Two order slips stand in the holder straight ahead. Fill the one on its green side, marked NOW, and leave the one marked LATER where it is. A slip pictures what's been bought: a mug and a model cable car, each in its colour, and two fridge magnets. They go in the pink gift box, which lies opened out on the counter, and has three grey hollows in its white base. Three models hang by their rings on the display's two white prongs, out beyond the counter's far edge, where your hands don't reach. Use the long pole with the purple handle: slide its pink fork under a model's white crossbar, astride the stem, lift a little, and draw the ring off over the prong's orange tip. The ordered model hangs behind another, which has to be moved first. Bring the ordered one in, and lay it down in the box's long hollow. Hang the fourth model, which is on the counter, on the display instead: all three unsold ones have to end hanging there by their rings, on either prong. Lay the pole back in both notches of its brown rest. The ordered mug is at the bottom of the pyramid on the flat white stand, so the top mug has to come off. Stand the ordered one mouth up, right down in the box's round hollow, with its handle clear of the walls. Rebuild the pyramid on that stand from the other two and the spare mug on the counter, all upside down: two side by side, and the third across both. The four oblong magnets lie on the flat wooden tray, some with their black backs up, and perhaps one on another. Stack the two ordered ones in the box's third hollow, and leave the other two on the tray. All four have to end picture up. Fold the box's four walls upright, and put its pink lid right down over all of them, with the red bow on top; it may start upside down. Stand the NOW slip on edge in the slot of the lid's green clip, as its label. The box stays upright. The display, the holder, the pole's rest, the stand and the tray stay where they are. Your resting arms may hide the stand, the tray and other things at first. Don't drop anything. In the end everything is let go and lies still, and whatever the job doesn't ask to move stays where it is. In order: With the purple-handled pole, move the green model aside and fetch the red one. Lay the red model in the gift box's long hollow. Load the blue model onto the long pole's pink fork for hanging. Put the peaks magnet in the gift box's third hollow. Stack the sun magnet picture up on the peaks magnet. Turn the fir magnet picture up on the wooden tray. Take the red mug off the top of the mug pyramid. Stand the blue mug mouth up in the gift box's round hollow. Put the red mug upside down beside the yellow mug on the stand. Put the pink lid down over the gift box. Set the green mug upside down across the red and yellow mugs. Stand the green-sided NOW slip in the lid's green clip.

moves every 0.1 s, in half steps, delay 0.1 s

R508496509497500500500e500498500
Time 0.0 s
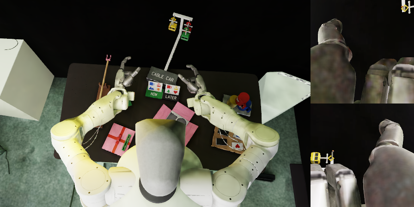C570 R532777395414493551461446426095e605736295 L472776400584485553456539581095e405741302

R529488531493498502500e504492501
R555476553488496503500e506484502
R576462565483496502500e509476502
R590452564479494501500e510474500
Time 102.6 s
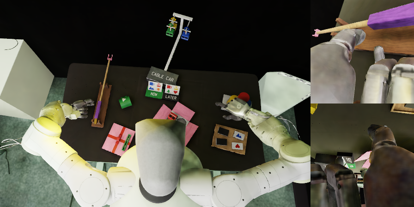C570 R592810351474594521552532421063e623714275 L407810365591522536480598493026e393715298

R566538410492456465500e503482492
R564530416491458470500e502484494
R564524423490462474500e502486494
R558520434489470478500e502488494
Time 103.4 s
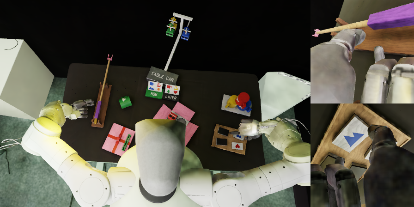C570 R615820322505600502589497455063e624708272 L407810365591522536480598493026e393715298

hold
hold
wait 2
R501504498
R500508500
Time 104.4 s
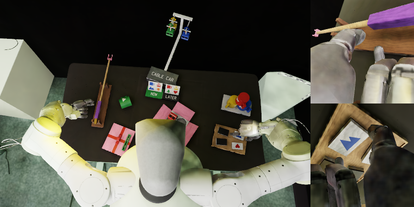C570 R616822321505600502590497456063e623709274 L407810365591522536480598493026e393715298

R500506500
R502506501
R502506501
R500506500
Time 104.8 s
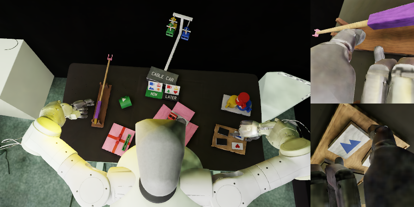C570 R616824321505600503590497456063e622708277 L407810365591522536480598493026e393715298

R500508500
R502506501
hold
hold
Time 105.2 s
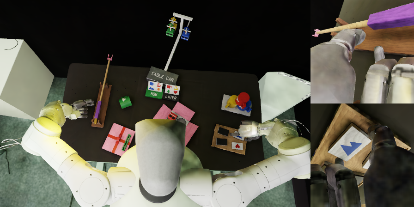C570 R617825321505600503590497456063e622709278 L407810365591522536480598493026e393715298

hold
hold
R500500500501500498460
R500500500501500498460
R500500500500500500460
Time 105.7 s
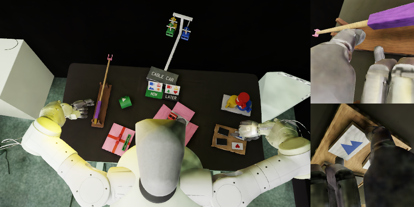C570 R616825321505600503590497456055e622709278 L407810365591522536480598493026e393715298

R500500500500500500460
R500500500500500500460
R500492500
R500484500
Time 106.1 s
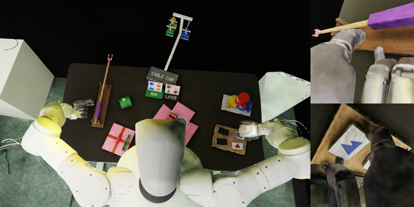C570 R616824321505600503590497456055e622709277 L407810365591522536480598493026e393715298

R500482500
R500482500
R500482500
R499482502
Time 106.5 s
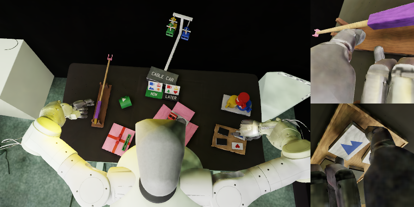C570 R616821321505600503590497456055e623707275 L407810365591522536480598493026e393715298

R500488503e496486505
Re496490512
hold
hold
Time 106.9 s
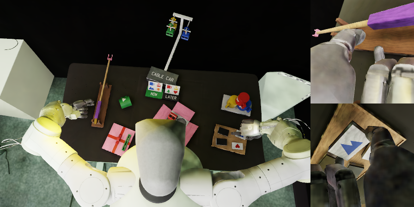C570 R616819321505600503590497456055e623705275 L407810365591522536480598493026e393715298

hold
R487500507502502501490e500500500
R452500526500506503490e498500506
R408498545502512504490e496500512
R375490554502516504490e493500515
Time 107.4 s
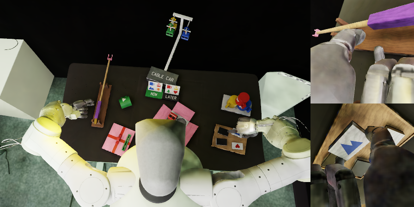C570 R609819325504600504588498453055e622705276 L407810365591522536480598493026e393715298

R361482550499514504490e494502518
R358476541499512504490e492504519
R373474525499510502490e492502517
R400474513e494502513
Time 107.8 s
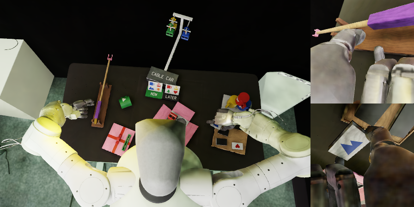C570 R579814335501600503583501444055e621705279 L407810365591522536480598493026e393715298

R442484505e497502508
R478494503e498500503
hold
hold
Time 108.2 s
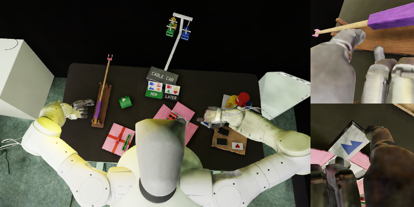C570 R569812336501600503582501443055e620706281 L407810365591522536480598493026e393715298

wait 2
R488502498500502500490e498502506
R454510500498504499490e489504524
R413518494497504498490e474512549
R381526482498504496490e462518561
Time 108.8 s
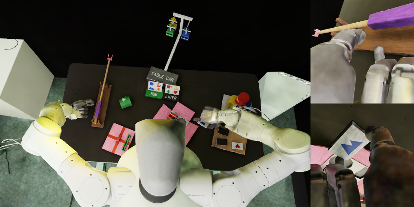C570 R562813336502600502581500441055e618707285 L407810365591522536480598493026e393715298

R365528467498504496490e454528568
R362524452e448534566
R377520443498500496490e448536556
R400512446e455534544
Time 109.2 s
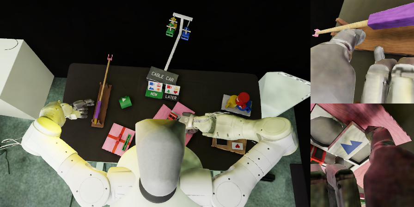C570 R534818329505600501579497438055e609712298 L407810365591522536480598493026e393715298

R439506464e473522524
R477502484e490508510
R495500496
hold
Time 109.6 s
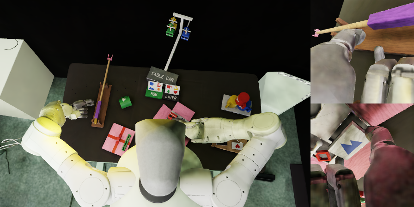C570 R523819323506600501579496439055e603716303 L407810365591522536480598493026e393715298

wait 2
R502504501
R502506501500500503490
R500506500
R502508501
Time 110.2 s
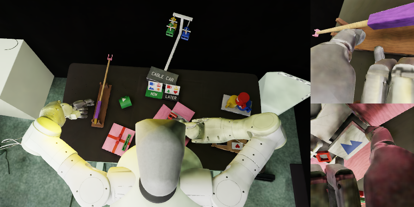C570 R523820323505600501579497439055e603717303 L407810365591522536480598493026e393715298

R500508500502500501490
R501506498
R501506498
R500506500
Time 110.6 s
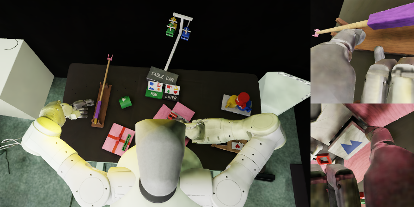C570 R524821323504600502579498439055e603717303 L407810365591522536480598493026e393715298

R498506499
R498508499
R500508500
R500506500
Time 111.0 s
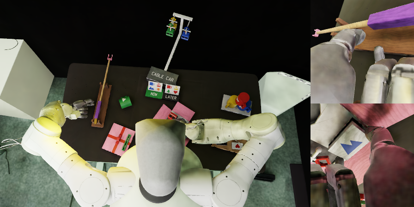C570 R524823323504600502579498438055e603718303 L407810365591522536480598493026e393715298

hold
hold
hold
hold
R500500500500498500516
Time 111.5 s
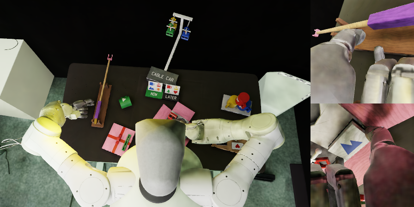C570 R524823323504600502579498439055e603719303 L407810365591522536480598493026e393715298

R500500500500500500516
R500500500500500500514
hold
hold
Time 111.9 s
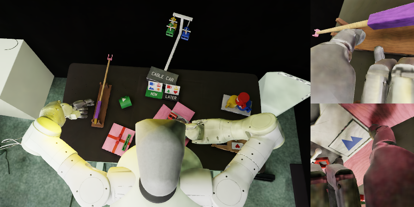C570 R524823323504600502579498439066e603718303 L407810365591522536480598493026e393715298

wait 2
R500490500
R500480500
R500476500
R500476500
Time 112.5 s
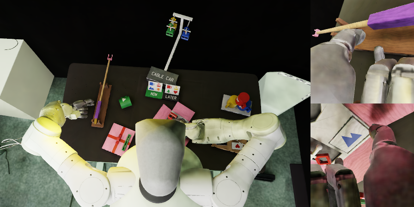C570 R524821323504600502579498439066e603717303 L407810365591522536480598493026e393715298

R500486500
hold
hold
hold
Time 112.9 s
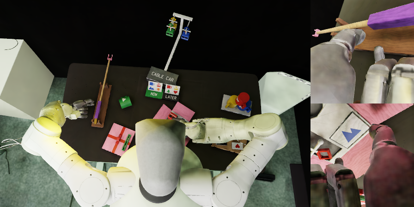C570 R524818323504600502579498439066e605715301 L407810365591522536480598493026e393715298

R524498509500498500500e510488490
R581492521501494498500e531460471
R637480527502488497500e552434444
R659470519501486498500e557432425
R638468502499486502500e550448424
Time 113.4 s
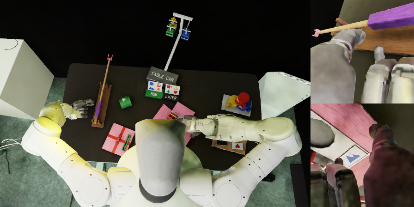C570 R544816326505600502583497445066e611707294 L407810365591522536480598493026e393715298

R588476496499492502500e531472445
R532490498e513490477
R506498499
hold
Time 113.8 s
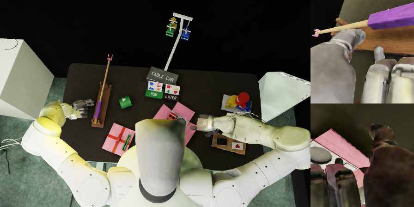C570 R559812326505600502586497449066e617701285 L407810365591522536480598493026e393715298

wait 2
R512504504500498500500e501504498
R546516516500494503500e506512492
R588528524500492503500e511522486
R623534518499490502500e513526480
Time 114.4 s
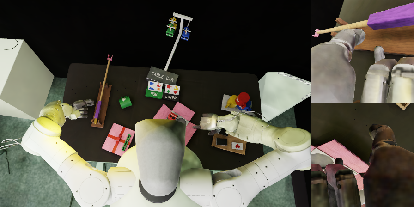C570 R567814328503600502588498452066e618702283 L407810365591522536480598493026e393715298

R637532504500486500500e515526478
R627526491501486496500e512522479
R586516489498492496500e508514486
R532506495e504506495
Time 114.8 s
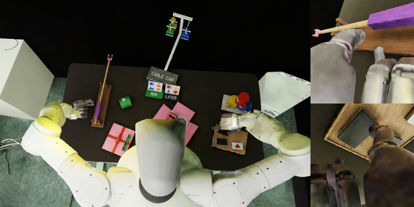C570 R593820329504600502592497460066e621707280 L407810365591522536480598493026e393715298

R504500498
hold
hold
hold
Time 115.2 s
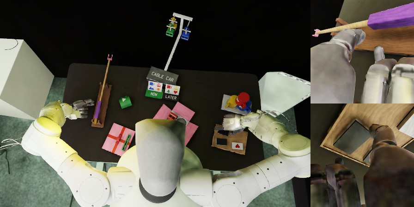C570 R595820329504600502592497461066e621708279 L407810365591522536480598493026e393715298

hold
R502504501 L500500500500500500523
R502508501 L500500500500500500523
R499508502 L500500500500500500512
R499508502502500501500e488492521
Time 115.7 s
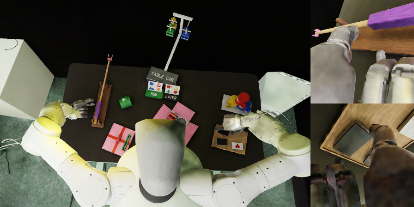C570 R596821329505600502592496461066e621708280 L407810365591522536480598493047e393715298

R499508502e487490523
R500504503
R500506503
R500508503
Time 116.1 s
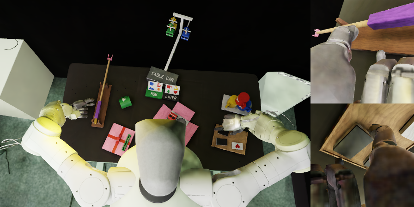C570 R596823329504600502592497461066e619707283 L407810365591522536480598493047e393715298

R499506502502502501500
R500506500
R500508500e490498515
R500508500e489498517
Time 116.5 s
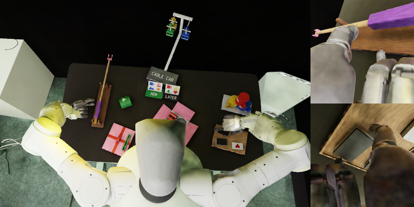C570 R596824329504600503592497460066e619708284 L407810365591522536480598493047e393715298

R500504503
hold
hold
hold
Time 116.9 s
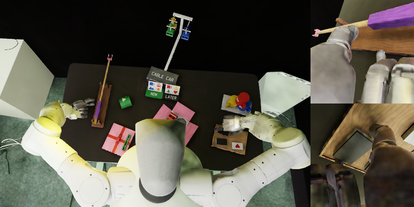C570 R596825329504600503592497460066e618708286 L407810365591522536480598493047e393715298

hold
R497500500502500501460
R499500502502500501460
R500500500500500500460
R501500498500500500460
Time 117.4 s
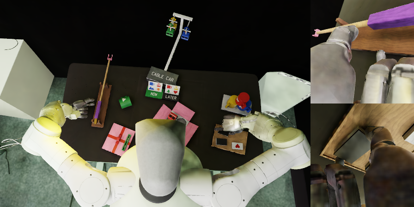C570 R596825329504600503592498460056e618708286 L407810365591522536480598493047e393715298

R500500500500500500460
R500492500
R500484500
R500480500
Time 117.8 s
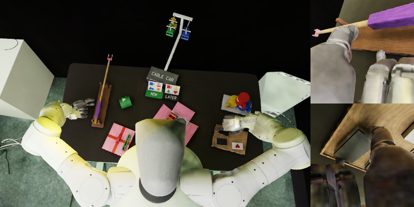C570 R596824329504600503592498460056e618707285 L407810365591522536480598493047e393715298

R500480500
R502482501
R502482501
R500490500
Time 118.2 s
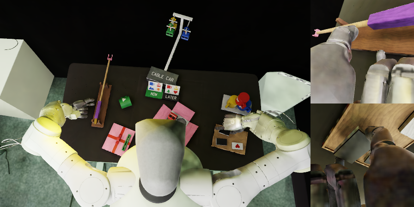C570 R596820329504600503592498460056e619705283 L407810365591522536480598493047e393715298

Re494492508
Re495494509
hold
hold
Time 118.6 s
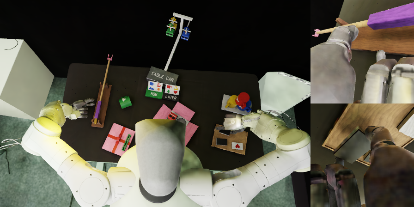C570 R596819329504600503592498460056e619704283 L407810365591522536480598493047e393715298

hold
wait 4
R498498506e499500502
R492496519503502500490e498502506
R481494536504506498490e494504511
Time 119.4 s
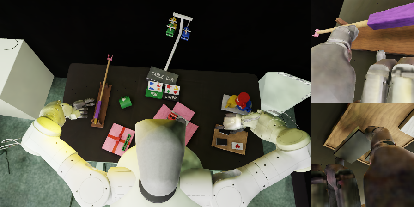C570 R595819330504600504592498460056e619704284 L407810365591522536480598493047e393715298

R471490553504510498490e492506517
R463486565504512498490e489508520
R452482574503514500490e486510524
R437476580502518501490e483512528
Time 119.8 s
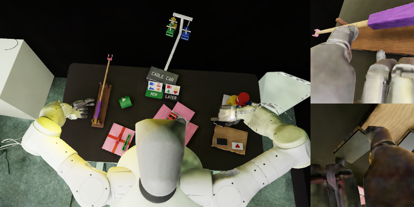C570 R588816343505600507588498452056e617705287 L407810365591522536480598493047e393715298

R424470583502520504490e481514531
R414466580499520507490e478518531
R402462575494522511490e477522533
R391456567490522515490e474524533
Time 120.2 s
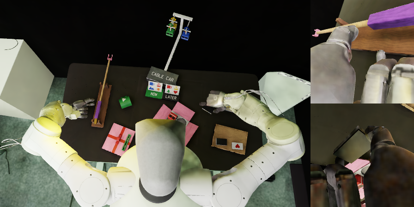C570 R571809361502600506579502439056e612708293 L407810365591522536480598493047e393715298

R384448556488522518490e472524532
R378442544483522522490e472528529
R377438530479518524490e470532528
R377432517475516526490e469532526
